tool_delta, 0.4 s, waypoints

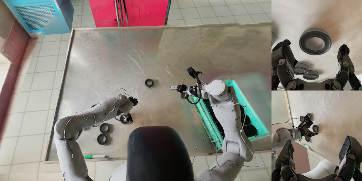R 226 808 430, -65 66 38, 71 70 -1, 102. L -80 1066 353, 0 100 0, 78 0 -63, 93. Camera 1096, -1 88 47, 100 1 0

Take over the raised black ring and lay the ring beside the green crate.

R500500500500500500499 L499499515500500500501
